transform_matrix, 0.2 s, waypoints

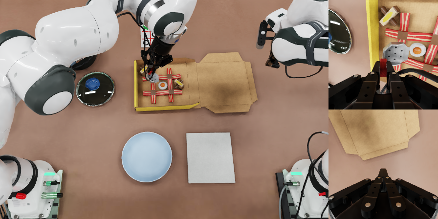R 412 -377 176, 2 -1 -100, 97 -24 2, 0. L 417 81 129, -25 36 -90, 6 -92 -39, 12. Camera -108 16 1032, 36 1 -93, 0 -100 -1
right matrix: 0.239 0.971 0.016 0.412 0.971 -0.239 -0.013 -0.377 -0.009 0.019 -1.000 0.176; gripper: 0.000
left matrix: 0.968 0.060 -0.245 0.417 0.149 -0.920 0.363 0.081 -0.204 -0.388 -0.899 0.129; gripper: 0.012

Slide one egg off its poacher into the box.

left matrix: 0.970 0.044 -0.240 0.449 0.101 -0.967 0.233 0.162 -0.222 -0.250 -0.942 0.137; gripper: 0.000
